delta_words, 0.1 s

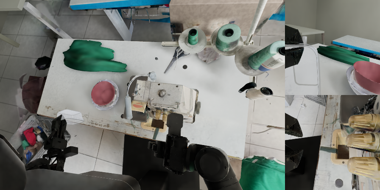R -135 732 -65, -43 90 2, 89 42 -16, 29. L -621 701 67, -17 28 94, 20 95 -25, 2. Camera 858, -26 94 21, 97 26 0

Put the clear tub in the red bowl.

R right 0 open 1 L right 1 up 9 away 2 tipnear 8 ccw 2 tipright 5 close 2
